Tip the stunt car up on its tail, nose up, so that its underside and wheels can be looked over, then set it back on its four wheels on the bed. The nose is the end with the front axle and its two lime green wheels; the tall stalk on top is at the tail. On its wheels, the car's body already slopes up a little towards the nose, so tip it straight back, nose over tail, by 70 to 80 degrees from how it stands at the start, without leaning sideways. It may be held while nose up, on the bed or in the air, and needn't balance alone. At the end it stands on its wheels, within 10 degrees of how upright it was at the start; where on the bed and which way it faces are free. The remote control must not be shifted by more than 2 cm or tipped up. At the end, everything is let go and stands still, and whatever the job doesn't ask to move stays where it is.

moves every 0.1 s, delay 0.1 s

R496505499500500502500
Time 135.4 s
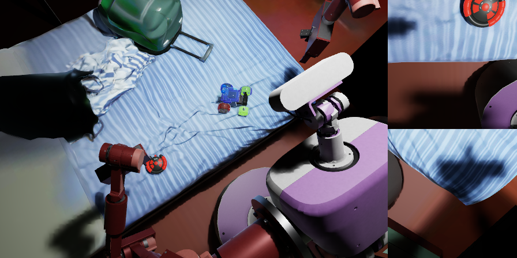C573 R610709392499600498533502594092e699609389 L445734282499600498585501553092e443714213

R492510498501499504500
R484522494502498508500
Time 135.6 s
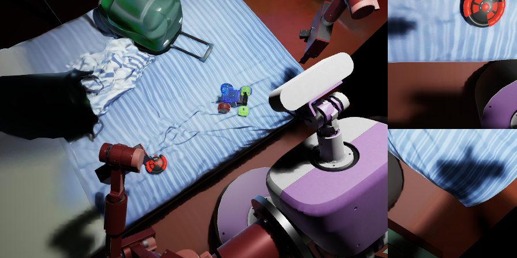C573 R609710391497600498532502595092e699609389 L445734282499600498585501553092e443714213

R477533491502498512500
R472543489503497514500
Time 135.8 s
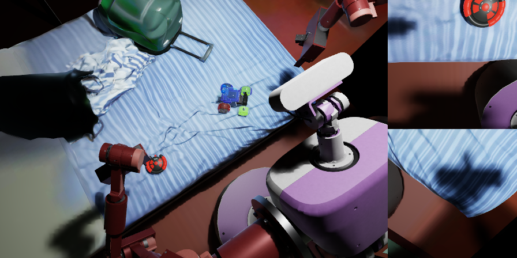C573 R605716390490600500531503595092e699612390 L445734282499600498585501553092e443714213

R468548488504496516500e491517510
R468551487504496516500e487520512
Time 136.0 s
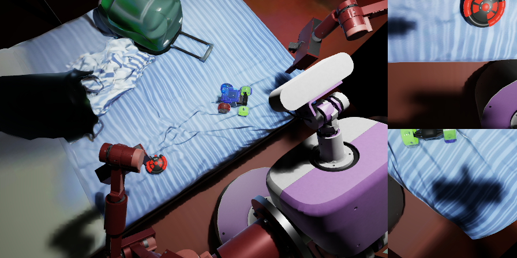C573 R598725388479598503529504596092e698616392 L445734282499600498585501553092e443714213

R469551487504496516500
R470550490504495516500
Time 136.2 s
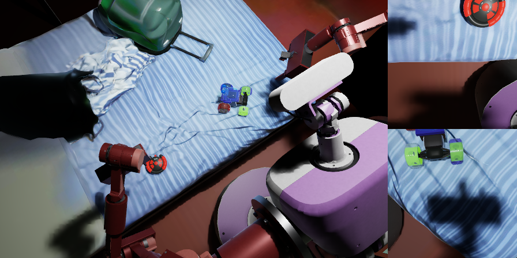C573 R591736386467594505526504596092e695621394 L445734282499600498585501553092e443714213

R471553489504495516500
R473554490505496515500
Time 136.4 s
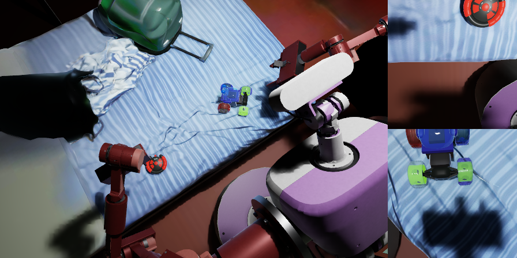C573 R584747383456589507522504597092e693632397 L445734282499600498585501553092e443714213

R475555491505497515500
R482548494504497513500
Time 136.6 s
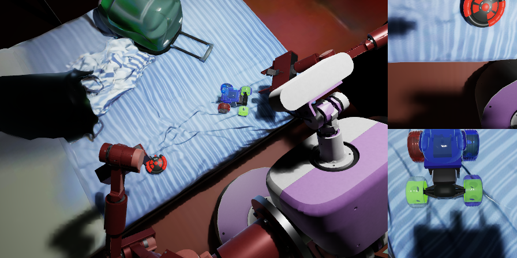C573 R577758382445583509520502598092e693647397 L445734282499600498585501553092e443714213

R488539497503498510500
R494528499502500507500
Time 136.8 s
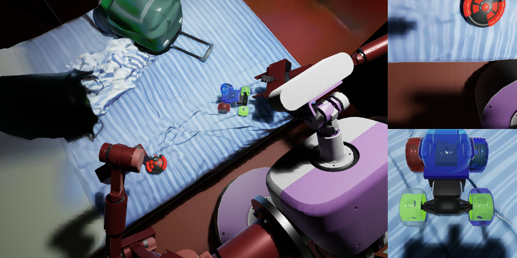C573 R572767381437577510517501599092e697664392 L445734282499600498585501553092e443714213

R501519499500501503500
R500508501
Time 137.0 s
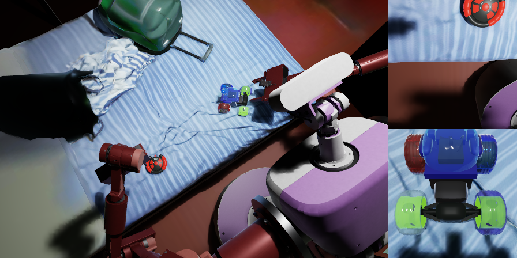C573 R572773380434575510517501599092e703677385 L445734282499600498585501553092e443714213

R501501502e504505495
R501499502e504503496
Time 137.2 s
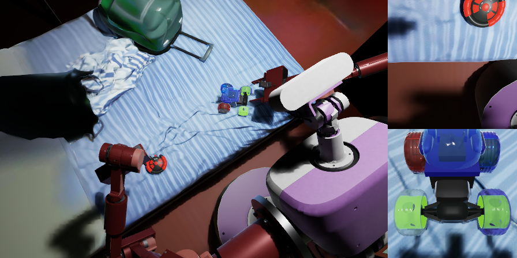C573 R571774380433574511517501599092e704680383 L445734282499600498585501553092e443714213

R501499502
R501500502
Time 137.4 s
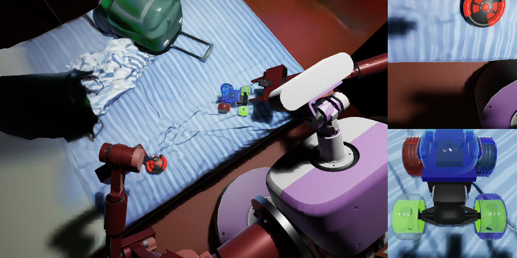C573 R571773380433574511517501598092e704681382 L445734282499600498585501553092e443714213

R501499502
hold
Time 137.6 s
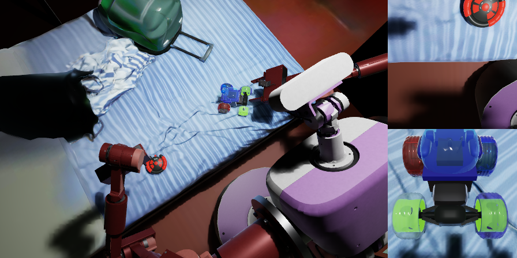C573 R571773380433574511517501598092e705681382 L445734282499600498585501553092e443714213

hold
hold
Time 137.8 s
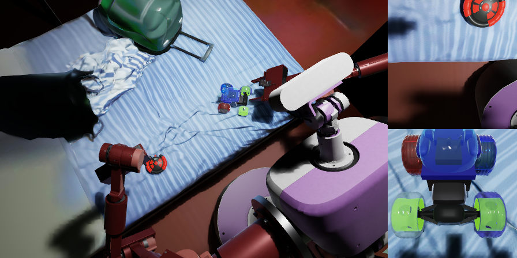C573 R571773381433574511517501599092e705681382 L445734282499600498585501553092e443714213

hold
R494503501500500501500
R488506501
R479513501501499502500
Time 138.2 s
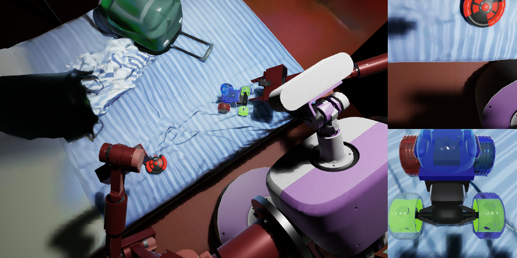C573 R570774381433574511517501598092e704682382 L445734282499600498585501553092e443714213

R471518501501499503500e484536486
R472523500500500503500e485540481
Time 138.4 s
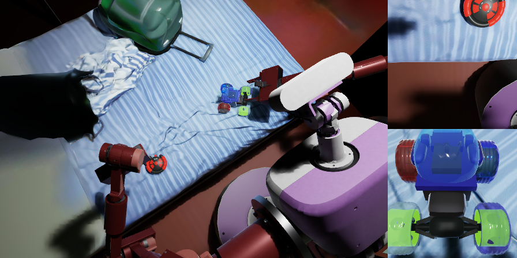C573 R565777382432572511516500599092e701687381 L445734282499600498585501553092e443714213

R476525501500501504500
R482525500500500503500
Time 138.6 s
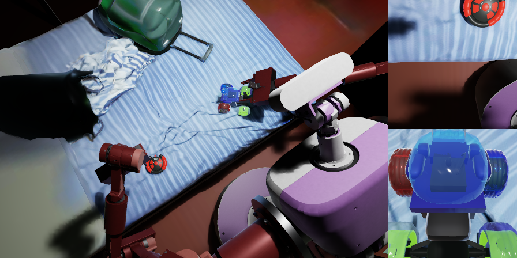C573 R559782382430570512517500599092e697695377 L445734282499600498585501553092e443714213

R487523500500499502500
R489519501e491519487
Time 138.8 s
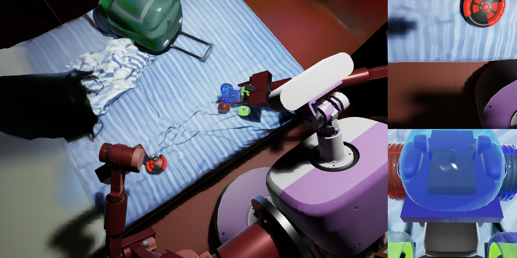C573 R556787382429569512516500599092e694699375 L445734282499600498585501553092e443714213

R492516500e493517488
R495510499
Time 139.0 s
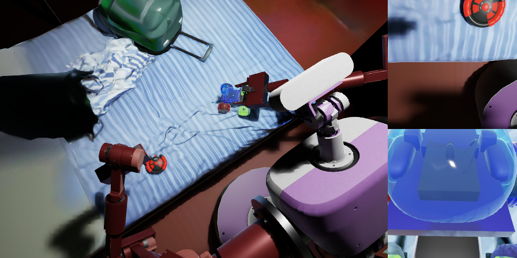C573 R554791383428569512515500599092e692703373 L445734282499600498585501553092e443714213

R497506500
R499502501500500500460
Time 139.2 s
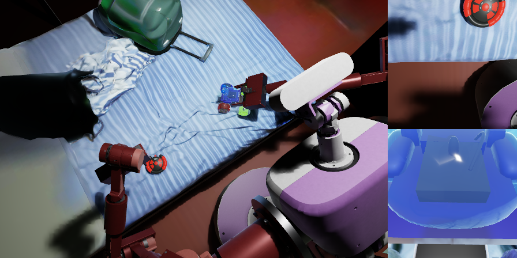C573 R553793383428569511516500599092e691704371 L445734282499600498585501553092e443714213

R500500500500500500460
R500500500500501500460
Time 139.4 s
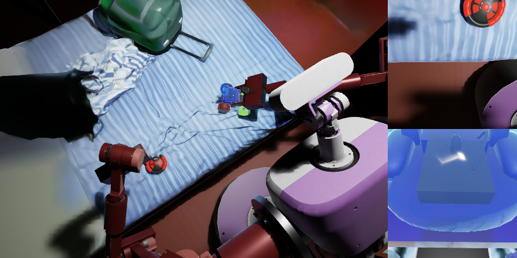C573 R553793383428568511515500599083e691705371 L445734282499600498585501553092e443714213

R500500500500500500460
R500500500500500500460
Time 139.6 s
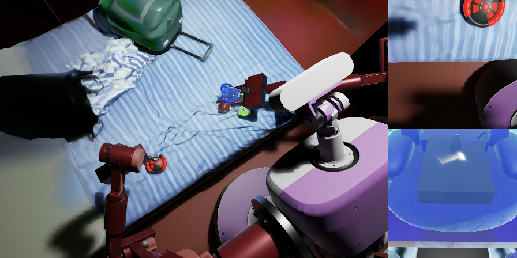C573 R553793383428568512516500599083e691705371 L445734282499600498585501553092e443714213

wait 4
R500499500
R500497499499500499490
R501493498499500496490
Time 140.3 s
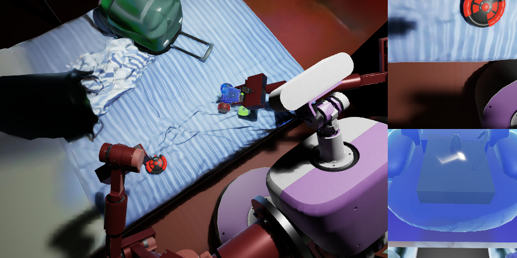C573 R553793383428569511516500599083e691705371 L445734282499600498585501553092e443714213

R503491496498500493490
R504488494498500488490
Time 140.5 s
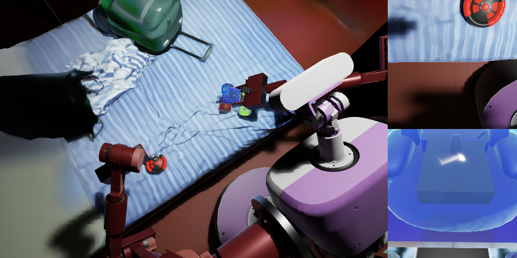C573 R554793382432572511516501599083e690703373 L445734282499600498585501553092e443714213

R504486493498500484490
R505485491497500480490e465471533
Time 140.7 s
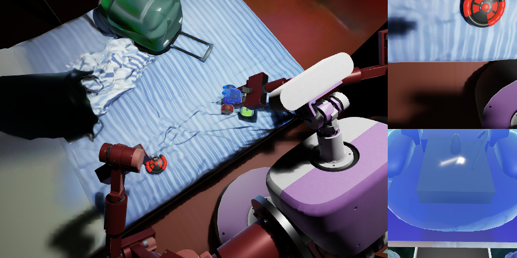C573 R556791380440580509517501599083e687699378 L445734282499600498585501553092e443714213

R506484490497500478490e455467535
R505483491497499477490
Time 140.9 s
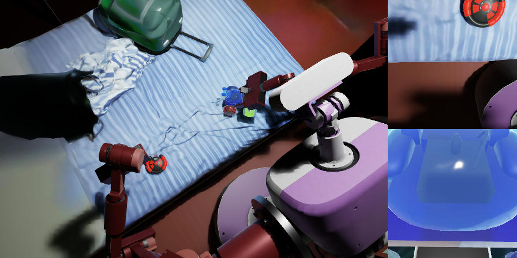C573 R558789378454588507517501598083e679694384 L445734282499600498585501553092e443714213

R506486488496499475490
R507490487496499473490
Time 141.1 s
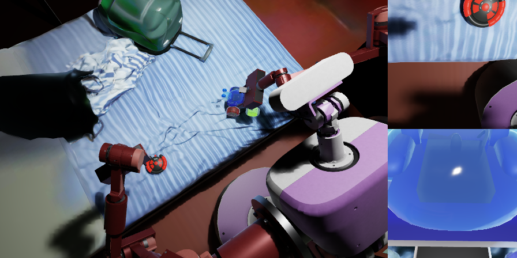C573 R560786376471596504517501598082e668689389 L445734282499600498585501553092e443714213

R506492487496499473490e433478508
R506495486496500474490e434478502
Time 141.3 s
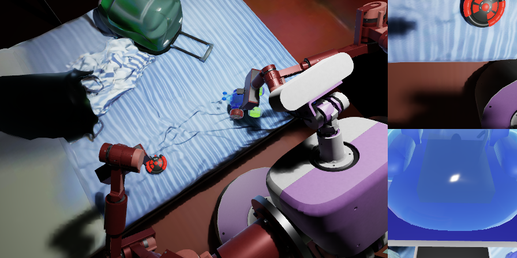C573 R562784372491600500517501599082e655686391 L445734282499600498585501553092e443714213

R506497486496500476490
R506498487496499477490
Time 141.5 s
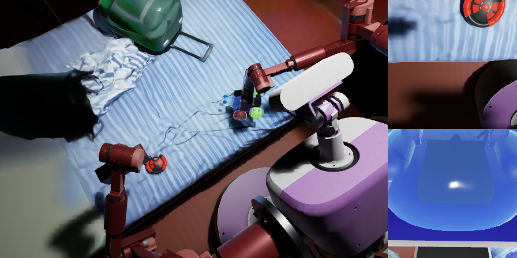C573 R564783370510599497517501599082e642683391 L445734282499600498585501553092e443714213

R506498487496499478490
R505498489497500481490e454494482
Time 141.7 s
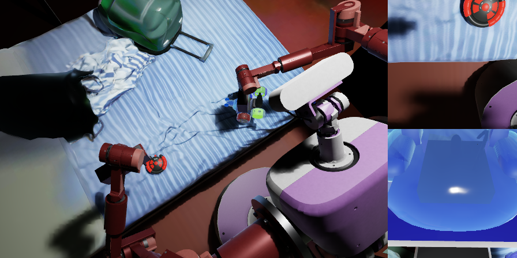C573 R566783368527596495517501599082e631682387 L445734282499600498585501553092e443714213

R504499490497500485490e461493483
R502498494498500490490
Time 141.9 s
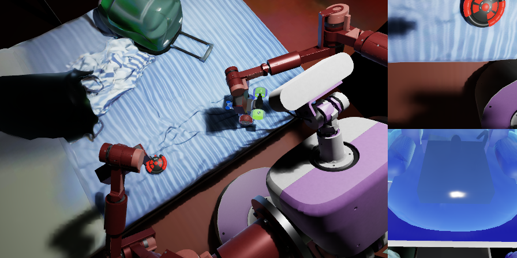C573 R567783366539592492517501599083e622682384 L445734282499600498585501553092e443714213

R502499496499500493490
R501500498500499496490
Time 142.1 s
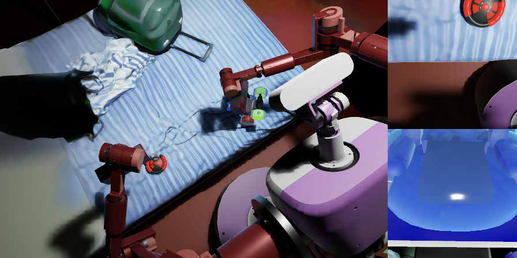C573 R568782365545589491517501598083e617681381 L445734282499600498585501553092e443714213

hold
hold
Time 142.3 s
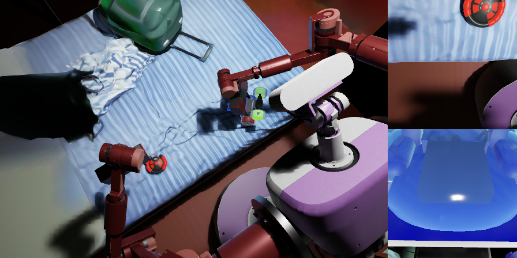C573 R568782365547588491517501599083e615681380 L445734282499600498585501553092e443714213

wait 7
R500499501500501503490
R499499502500501506490
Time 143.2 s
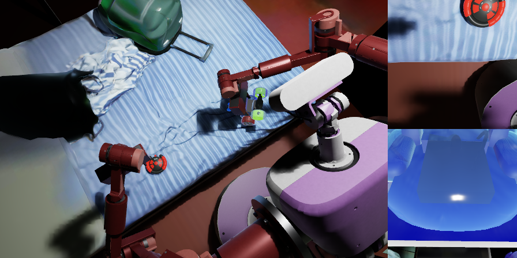C573 R568782364546588491516501599083e616681380 L445734282499600498585501553092e443714213

R497500506501501510490
R495500508502500513490
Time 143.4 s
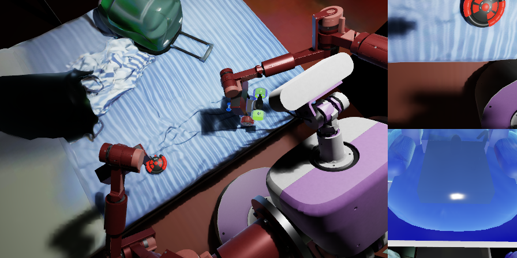C573 R567782364541591491517502599083e619681383 L445734282499600498585501553092e443714213

R494500509503500517490e534484523
R493500511504500521490e541482525
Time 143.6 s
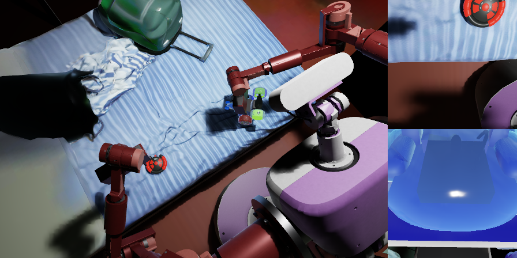C573 R565782366531595493517502599083e626679387 L445734282499600498585501553092e443714213

R493500514504500523490
R493500514504501525490
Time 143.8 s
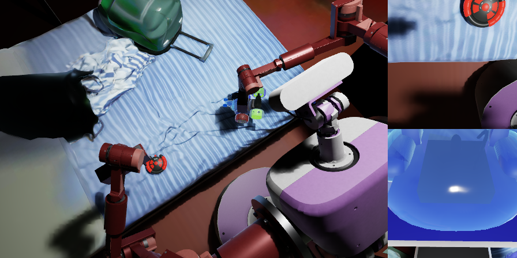C573 R564783368515599496516502599083e635676392 L445734282499600498585501553092e443714213

R492502514504501527490
R492503514505500527490e555496509
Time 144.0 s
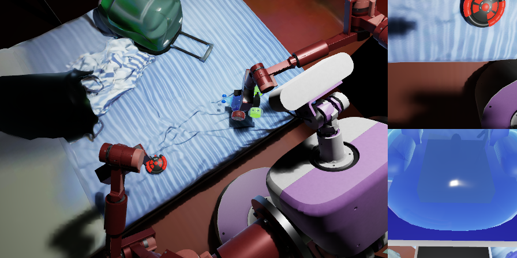C573 R561782372495600500517501599082e646675395 L445734282499600498585501553092e443714213

R493506514505500526490e552502503
R492509513504500526490
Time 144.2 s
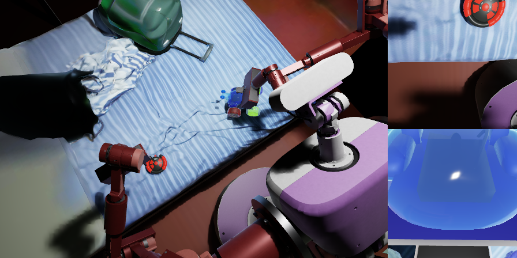C573 R559783375475597504517501599082e658675396 L445734282499600498585501553092e443714213

R493512512504500525490
R495514511504500523490
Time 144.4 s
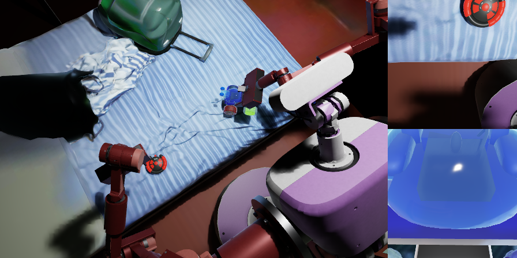C573 R556785378457590507517501599082e668678395 L445734282499600498585501553092e443714213

R496514509503500520490
R498516506502500517490
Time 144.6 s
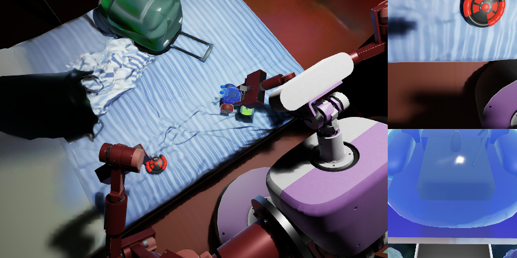C573 R555788380442581509517501599082e678685390 L445734282499600498585501553092e443714213

R497513506502500513490e537554451
R500514503501501509490e526543456
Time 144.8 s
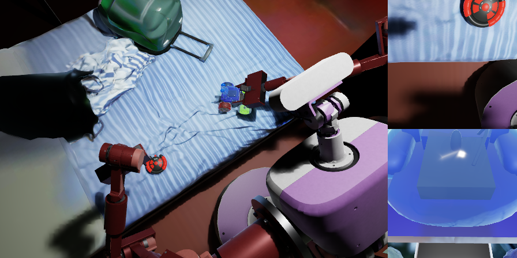C573 R553790382433574511516500599081e686695382 L445734282499600498585501553092e443714213

R502512499499501505490
R501506500
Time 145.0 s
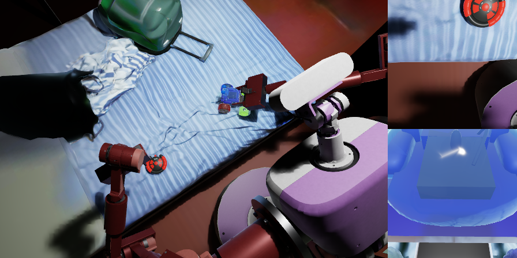C573 R553793382429570511516501599081e690703374 L445734282499600498585501553092e443714213

R500502500
Re501504496
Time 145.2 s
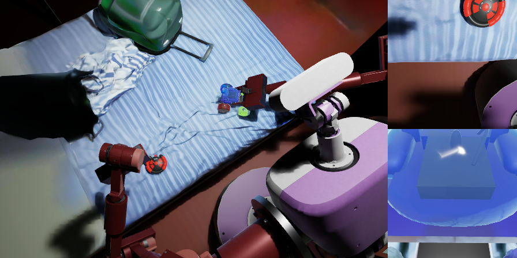C573 R553794382428569511516502599081e691704372 L445734282499600498585501553092e443714213

Re502504496
hold
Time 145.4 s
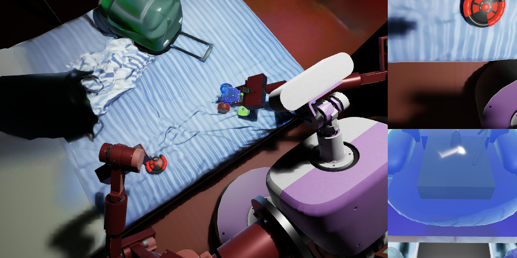C573 R553793382428569511516502599081e691704372 L445734282499600498585501553092e443714213

R500500499500500500514
R500499500500500500512
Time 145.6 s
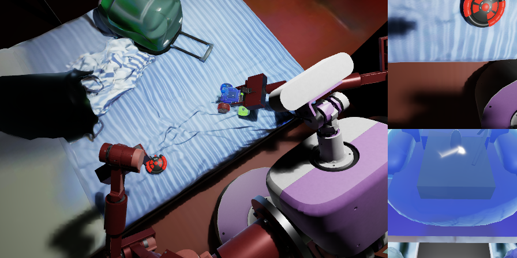C573 R553794382428569511516502599083e691704372 L445734282499600498585501553092e443714213

R501496500501500500508
R502494499
